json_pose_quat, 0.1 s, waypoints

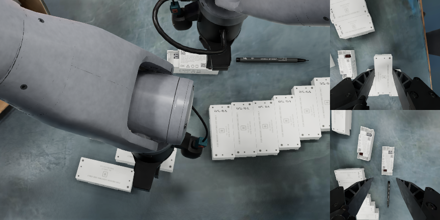R 462 -89 85, 0 0 -100, 100 0 0, 53. L 285 19 65, 0 0 -100, -98 21 0, 37. Camera 109 -6 857, 30 0 -95, 0 -100 0
{"right": {"position": [0.462, -0.089, 0.085], "rotation": [0.001, 0.707, 0.707, 0.000], "gripper": 0.053}, "left": {"position": [0.285, 0.019, 0.065], "rotation": [0.001, -0.630, 0.777, 0.001], "gripper": 0.037}}

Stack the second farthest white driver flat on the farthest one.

{"right": {"position": [0.462, -0.090, 0.086], "rotation": [0.001, 0.707, 0.707, 0.001], "gripper": 0.054}, "left": {"position": [0.301, 0.034, 0.064], "rotation": [0.001, -0.631, 0.776, -0.001], "gripper": 0.025}}
